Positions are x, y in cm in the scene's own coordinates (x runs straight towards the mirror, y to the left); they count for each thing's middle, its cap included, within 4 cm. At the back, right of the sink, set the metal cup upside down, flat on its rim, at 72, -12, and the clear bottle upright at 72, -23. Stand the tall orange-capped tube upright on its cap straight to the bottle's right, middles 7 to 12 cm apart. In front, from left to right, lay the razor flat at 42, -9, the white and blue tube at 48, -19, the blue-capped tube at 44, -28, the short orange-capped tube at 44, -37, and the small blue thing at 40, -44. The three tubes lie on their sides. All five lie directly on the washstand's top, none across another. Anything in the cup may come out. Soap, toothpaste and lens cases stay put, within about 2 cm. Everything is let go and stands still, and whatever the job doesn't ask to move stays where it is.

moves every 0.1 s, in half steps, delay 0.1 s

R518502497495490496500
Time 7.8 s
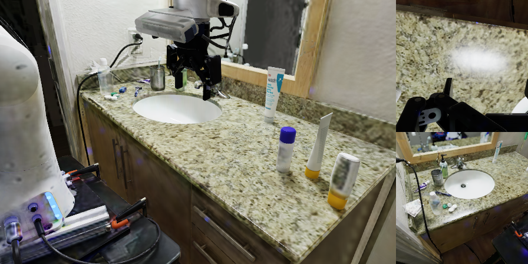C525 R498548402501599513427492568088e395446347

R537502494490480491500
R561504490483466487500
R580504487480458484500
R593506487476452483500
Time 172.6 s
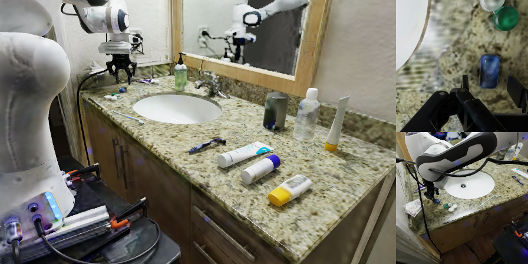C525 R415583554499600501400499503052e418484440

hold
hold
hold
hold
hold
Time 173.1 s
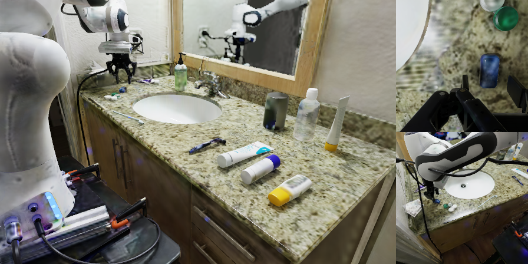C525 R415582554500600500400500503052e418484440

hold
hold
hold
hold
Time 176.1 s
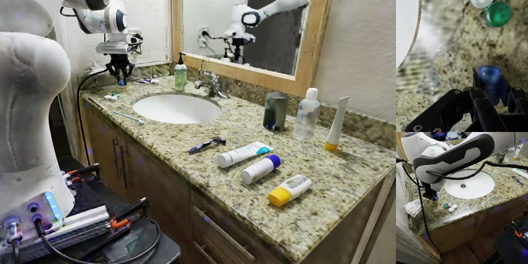C525 R413583555501600500400501508026e417486441

R497494489
R497494489
R497494489
R497494489
R497494489
R497494489
R497494489
R497494489
R499496489
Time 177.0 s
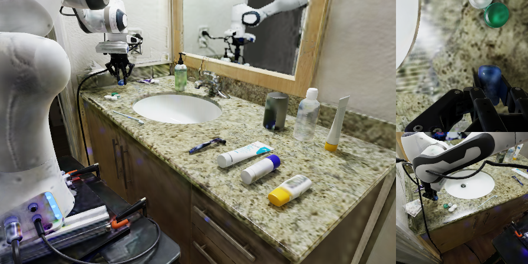C525 R413583555500600500400500508026e417486441

R502498492
R504500495
R505500497
R506502500
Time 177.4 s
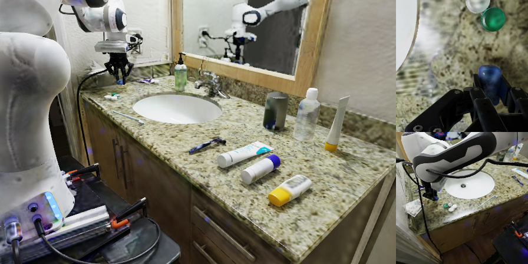C525 R412582554500600499400500509026e417485440

R506502500
R506502502
R506502502
R506502502
R506502502
R506502502
R506502502
R504502501
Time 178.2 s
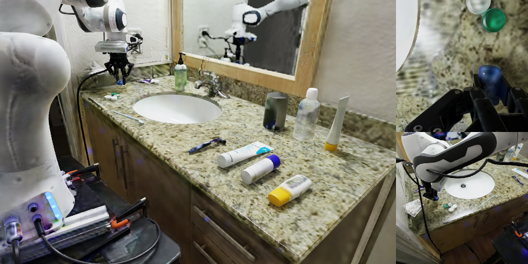C525 R413582554500600499400500508026e417485440

hold
hold
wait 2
R516484482501502498490
R530470461501506498490
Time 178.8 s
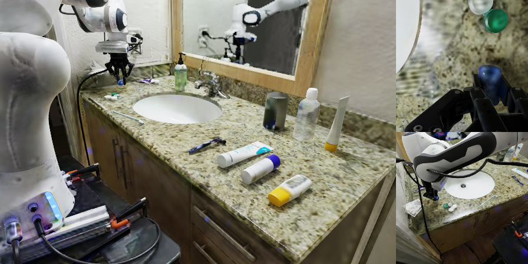C525 R413582554500600499400500508026e417484440

R534466453501506498490
R542466439502508501490
R545472428502510501490
R547480420502510501490
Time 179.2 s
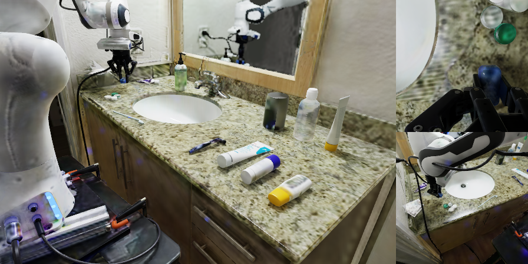C525 R419578548500600498401500511026e419477436

R552484413502508499490
R550488410502508499490
R548488410502508499490
R548490412502508501490
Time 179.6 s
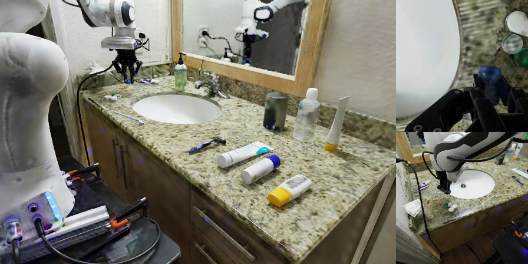C525 R428576535500600498401500516026e421467426

R547490414504508501490
R546492417504508499490
R548492418504508499490
R548494418504508499490
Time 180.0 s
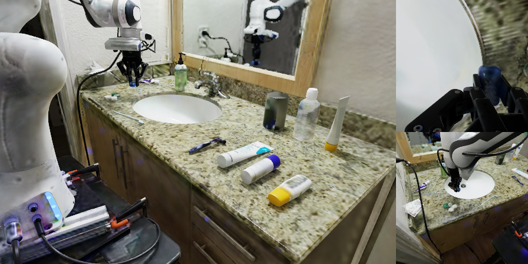C525 R437576522500600497402500521026e423459418

R547492422504506499490
R547492422504506499490
R546492424504506499490
R545492428504508499490
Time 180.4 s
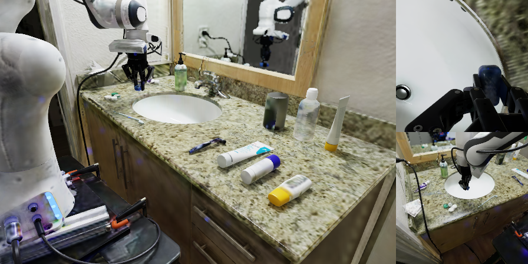C525 R445576509500600497403500526026e423454410

R547492428504508499490
R549492431506508500490
R548490432507506498490
R551490431507506498490
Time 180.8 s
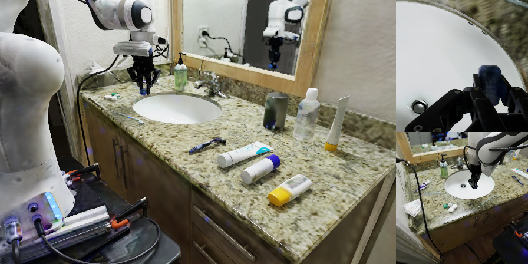C525 R453576496499600497405500531026e423450402

R551490431505506497490
R550490433504506499490
R549490435504506499490
R551490435505506497490
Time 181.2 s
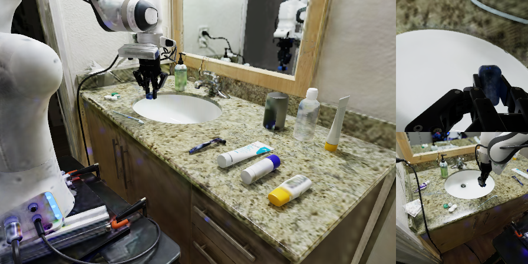C525 R461576484499600497406500535026e423447395

R553488438505506497490
R553488438505506497490
R555488438505506497490
R554488440505506497490
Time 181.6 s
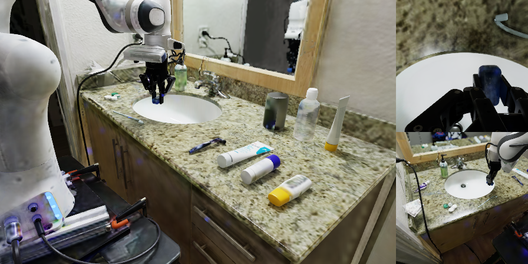C525 R468577471498600497408500539026e422445389

R557488439505506497490
R559488440505506495490
R560488440505506495490
R561488438505506495490
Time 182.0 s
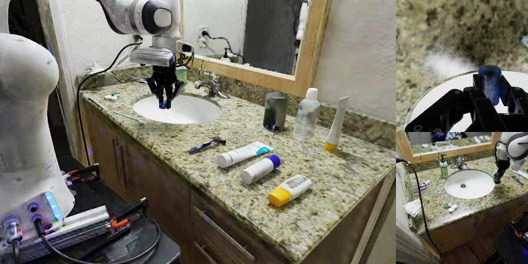C525 R476577459498600497410499544026e422444383

R563488439505506495490
R563488439504506495490
R565488437504504495490
R567488438502504494490
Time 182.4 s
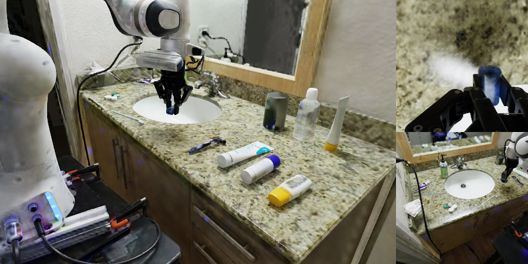C525 R483577448497600499412498548026e421443379

R569488438502504492490
R572486435502504492490
R575486434502504492490
R575486434500504492490
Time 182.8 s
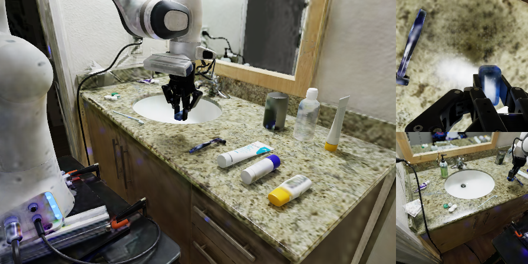C525 R491577436496600500415497552026e422442375

R575488432500504492490
R577488432500504492490
R577488432500504492490
R578488430498504491490
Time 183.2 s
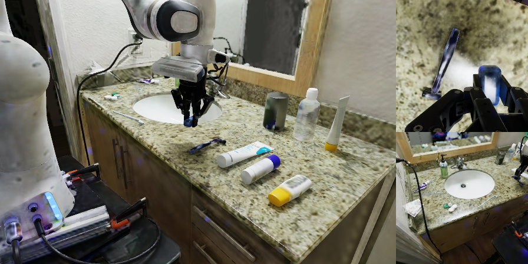C525 R499577424496600500417497556026e422442372

R580488429498504491490
R580488431498504491490
R582488430498504493490
R587488429496504493490
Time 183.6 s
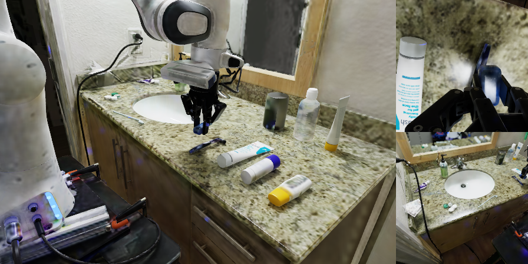C525 R506577413497600501420496559026e423442371

R590486430496504493490
R595488427496506493490
R596490425493506494490
R596494425493506494490
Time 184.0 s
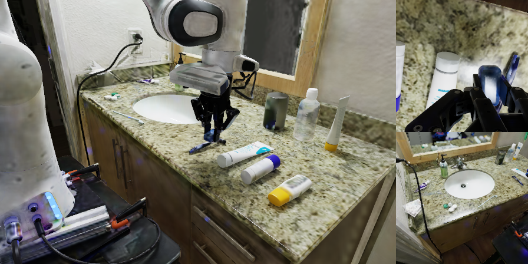C525 R513576401498600502423497563026e425443369

R598494426493504494490
R598494426493504496490
R597494428495506496490
R598496426495506496490
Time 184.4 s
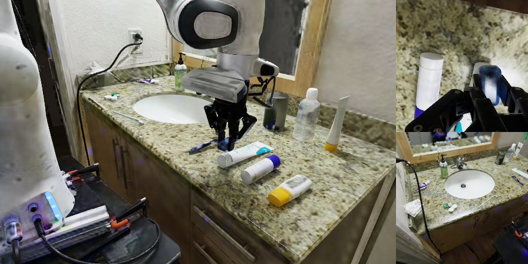C525 R522576389499600502425498566026e428443370

R596496423494506498490
R596496425494506498490
R596496423494506498490
R594496423494506500490
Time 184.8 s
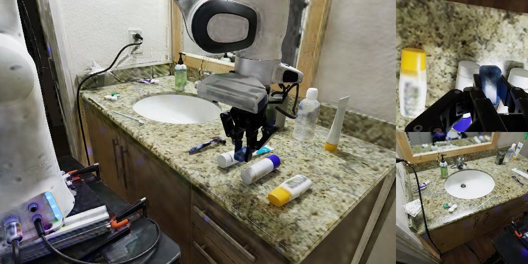C525 R529577379500600502428498569026e433444371

R593496422494504500490
R593498422494504500490
R593500420494504500490
R593500422493506502490
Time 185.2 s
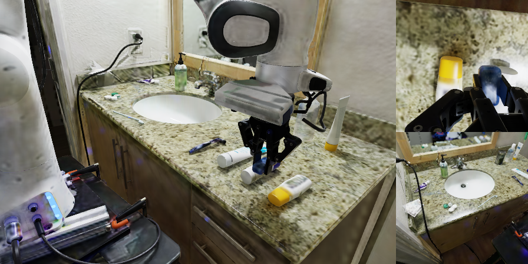C525 R539577366501600502432499573026e440447373

R593504422493506502490
R594508423495506503490
R592512424495504503490
R577510447
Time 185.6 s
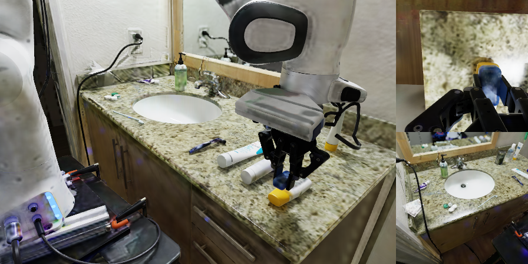C525 R547578354500600502436499577026e448450374

R564526464493500502490
R555538480496500501490
R551544489
R551544489496500501490
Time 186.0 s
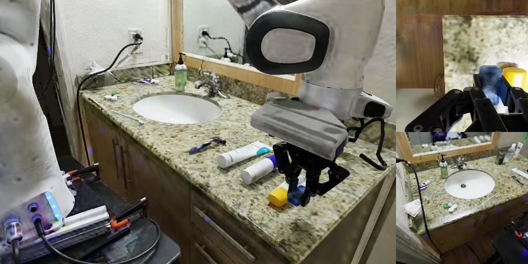C525 R550581349499600502437498578026e454454375

R551538489
R550528493
R548524499497496497490
R545522502497496495490
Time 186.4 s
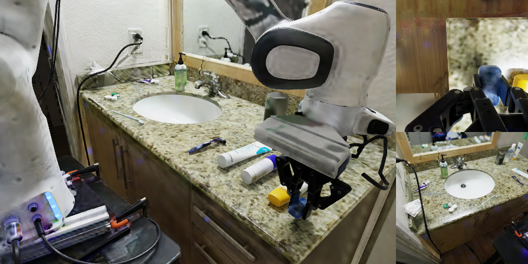C525 R551587346497600501439498579026e458457376

R545522504497496495490
R542522506497496495490
R540524505497496495490
R540518505497496497490
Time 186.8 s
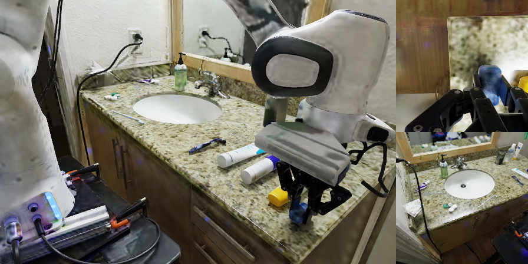C525 R552590346498600501439498579026e460458376

R540514505497496497490
R540508505497496497490
R542504508497496495490
R540504507497496495490
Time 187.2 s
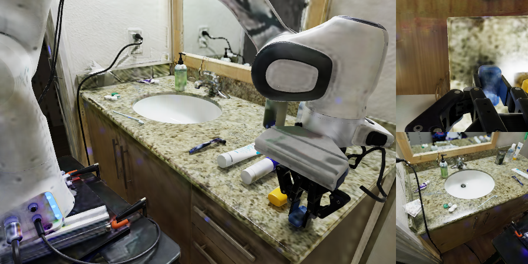C525 R552591346498600501439498579026e461459377

R540504507497496495490
R540504507497496495490
R538504506497496495490
R538504506497496497490
R537504508497496497490
R537504508497496497490
R537504508497496497490
R538504506497496497490
R538504506497496497490
R532504505
R529504502
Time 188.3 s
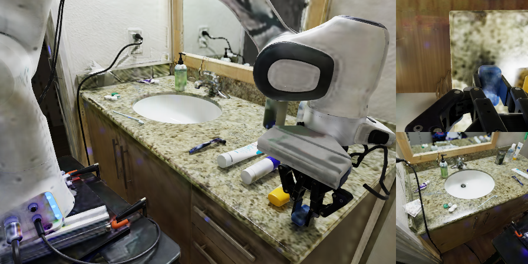C525 R553591347499600500439499579026e461459377

R525504501
R525502501
R524502503
R524502503
R524502503
R524502503
R524502503
R523504500
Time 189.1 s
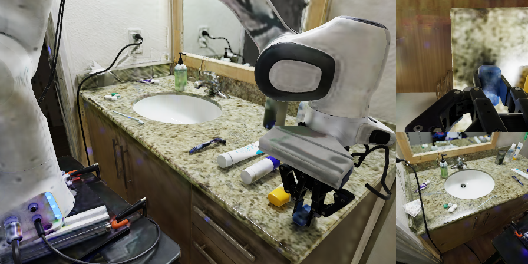C525 R555591347499600500438499579026e462460377

R515504498
R509502496
R503502497
hold
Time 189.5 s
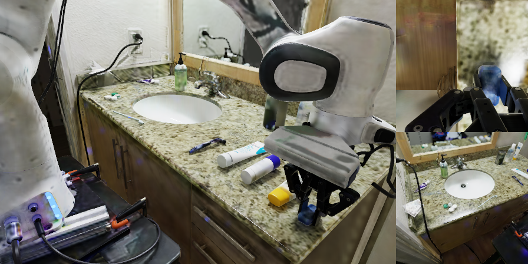C525 R557591347500600500438500578026e463461377

hold
hold
hold
hold
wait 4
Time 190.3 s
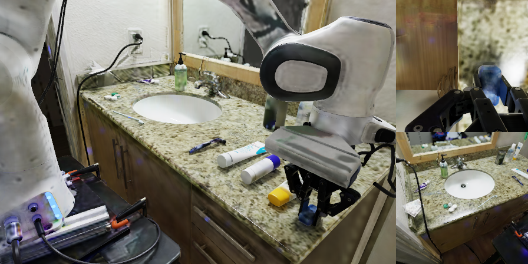C525 R557591347500600499437500578026e463461377

R498502499500500500518
R498500499500500500518
R495472503500500500518
R494442507500500500511
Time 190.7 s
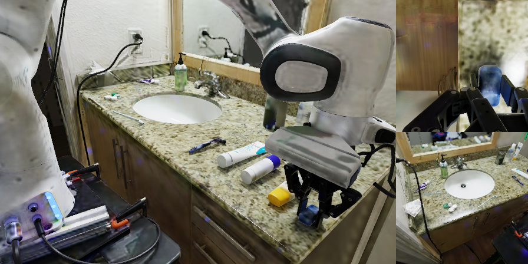C525 R557591346499600499437501578041e462460377

R480406528
R461374549
R441358569506500502515
R424354578506500502515
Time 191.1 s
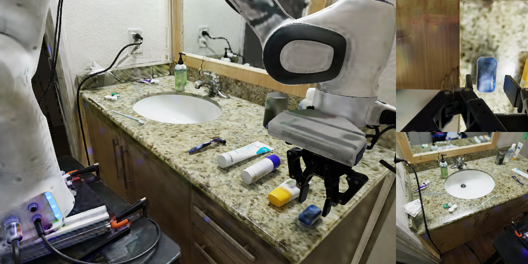C525 R557579350500600497437503578046e457456376

R427396560508500502531
R421402561508502502522
R419406560508502502519
R418402564506500502522
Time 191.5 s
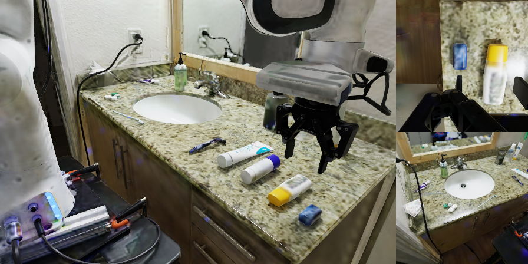C525 R551564358500600497438503578074e444449373

R418400568506500502514
R432428551506500502510
R445458534508500502500
R455484519507500504500
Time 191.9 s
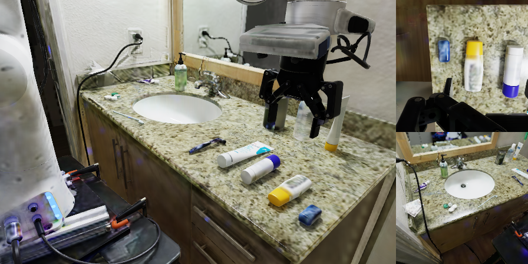C525 R546551365502600497438503578088e434445370

R464498511505500505500
R468500510
R473498509
R474496509
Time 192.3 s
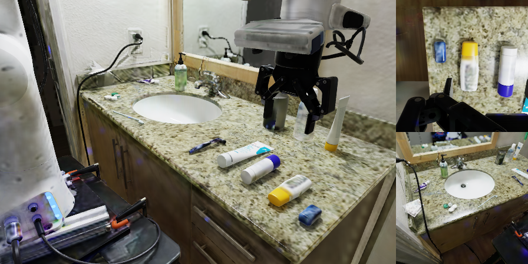C525 R544552365501600498438502578088e432444369

R474496509
R474496509
R474496509
R476496510
R483496508
R489496503
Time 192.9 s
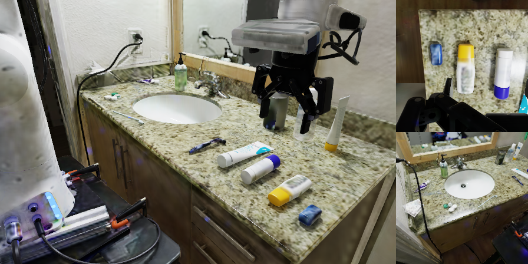C525 R542551366499600499438501578088e431444368

R494498500
R494498498
R496498499
hold
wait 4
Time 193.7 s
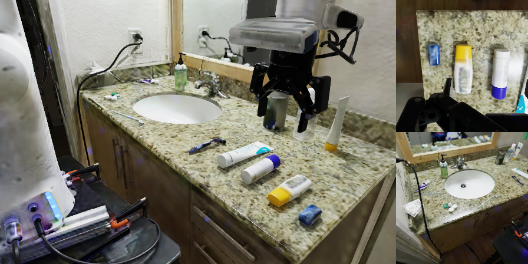C525 R541551366499600499438500578088e431444368

hold
hold
hold
hold
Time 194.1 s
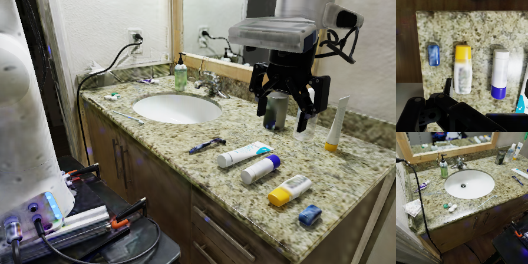C525 R541551366499600500438500578088e430444368

hold
hold
hold
hold
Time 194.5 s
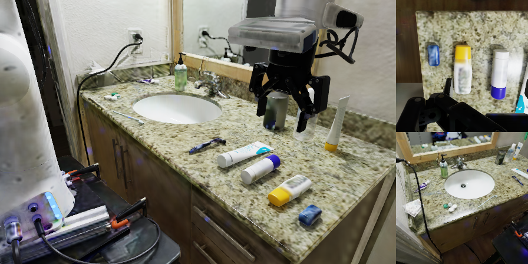C525 R541551366499600500438500578088e430444368

hold
hold
hold
hold
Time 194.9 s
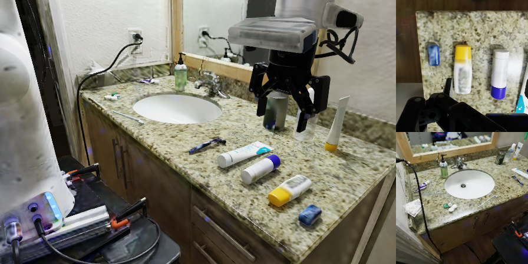C525 R541551366499600500438500578088e430444368

hold
hold
hold
hold
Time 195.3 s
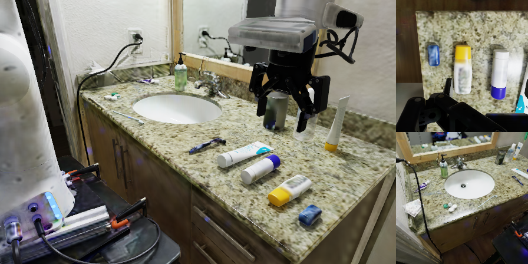C525 R541551366499600500438500578088e430444368

done
